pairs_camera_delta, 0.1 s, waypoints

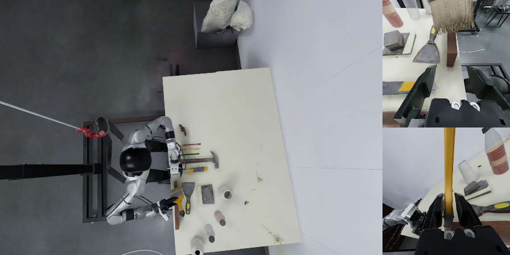R -82 414 1139, 93 -37 8, 28 81 51, 20. L -101 311 1253, 3 94 35, -100 5 -2, 58. Camera 1360, 1 -19 -98

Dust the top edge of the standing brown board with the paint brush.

R: position x=-1 y=+1 z=+1 rotation rx=+0.0 ry=-0.3 rz=-0.3 grip=-20 | L: position x=-2 y=+24 z=-1 rotation rx=-0.4 ry=+0.0 rz=+0.4 grip=+2
